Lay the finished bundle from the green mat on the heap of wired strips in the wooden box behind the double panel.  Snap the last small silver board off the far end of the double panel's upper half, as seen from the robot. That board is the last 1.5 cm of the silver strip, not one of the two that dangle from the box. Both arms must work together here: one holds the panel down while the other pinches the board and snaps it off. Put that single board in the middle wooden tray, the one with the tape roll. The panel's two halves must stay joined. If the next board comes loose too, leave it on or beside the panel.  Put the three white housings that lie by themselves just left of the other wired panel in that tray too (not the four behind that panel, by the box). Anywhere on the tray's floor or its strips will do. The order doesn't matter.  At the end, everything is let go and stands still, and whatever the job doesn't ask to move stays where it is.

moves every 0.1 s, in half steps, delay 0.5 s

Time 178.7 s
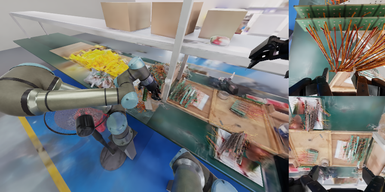C547 R600538314528587541417500555087 L525618363552585509514482597049

L529500617509508487490
L538502613507510489490
L554506603506512487490
L560506599507512489490
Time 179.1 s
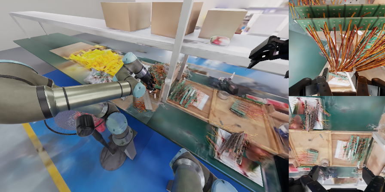C547 R600538314528587541417500555087 L519617387557580517509473596049

L565506596506514487490
L567506598507514489490
L555512583505512490490
L546518568505510492490
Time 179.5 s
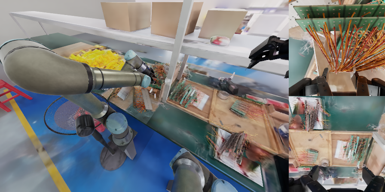C547 R600538314528587541417500555087 L524617409564575518511468594049

L530522543501506494490
L521522529
L510524515
L507526515
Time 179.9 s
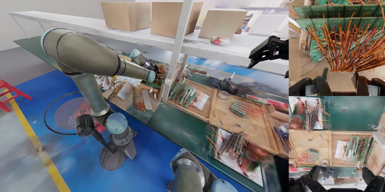C547 R600538314528587541417500555087 L536618426571569515517463591049

L504522510
L504518507
L500510504502500499526
L499508503502500499526
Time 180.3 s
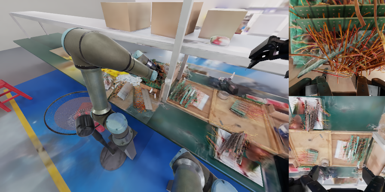C547 R600538314528587541417500555087 L541622434573567513519462590049

L498504501500500500526
L498504501498500501521
L500502500498500501508
hold
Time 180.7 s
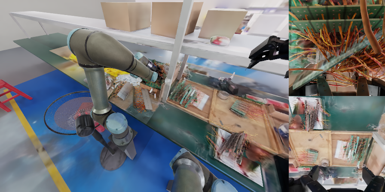C547 R600538314528587541417500555087 L542626435574566513519461590049

hold
hold
L485488498
L470474493
